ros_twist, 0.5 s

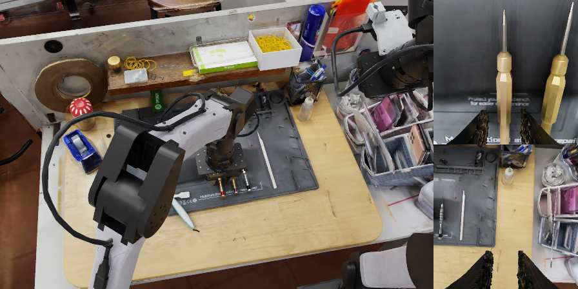R 282 -284 312, 48 0 -88, 2 -100 1, 21. L 303 -32 18, -3 1 -100, -1 -100 -1, 27. Camera -105 56 813, 53 -11 -84, -19 -98 0

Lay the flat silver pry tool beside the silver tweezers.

right_twist: {linear: {x: 0.000, y: 0.000, z: 0.000}, angular: {x: 0.00, y: 0.00, z: 0.00}}
right_gripper: {position: 0.021}
left_twist: {linear: {x: 0.002, y: 0.012, z: 0.057}, angular: {x: -0.02, y: 0.00, z: -0.24}}
left_gripper: {position: 0.027}
